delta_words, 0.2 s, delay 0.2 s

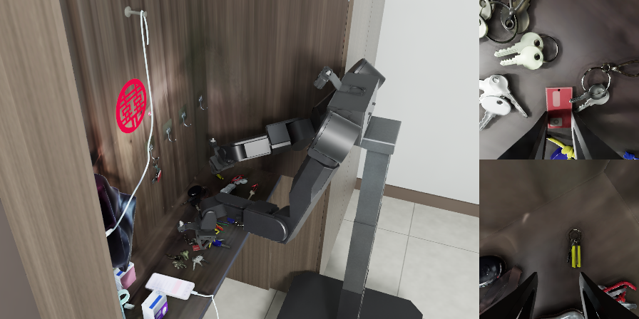R -96 1283 1798, -32 86 40, 79 1 61, 44. L -141 1342 1396, -18 98 -3, -21 -1 98, 25. Camera 1355, 0 56 83, 100 0 0

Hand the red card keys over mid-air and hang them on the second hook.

R right 0 open 2 L left 1 up 9 tipaway 0 close 25
